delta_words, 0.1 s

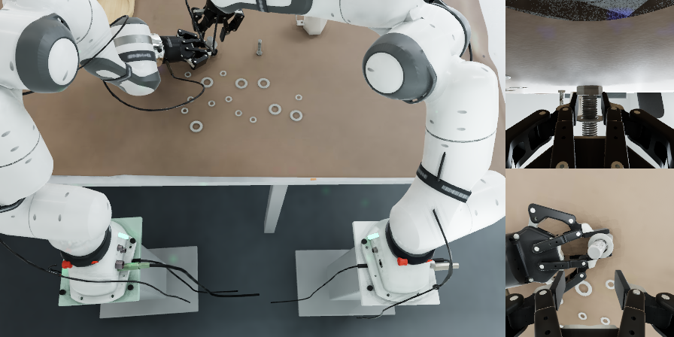R -101 892 754, -27 96 -9, 92 28 26, 57. L -109 964 776, 82 42 38, -42 -1 91, 31. Camera 985, 1 93 37, 100 -2 0

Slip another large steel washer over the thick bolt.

R right 38 down 9 near 32 tipaway 2 cw 4 tipright 7 open 1 L right 1 down 7 near 1 tipaway 0 close 31
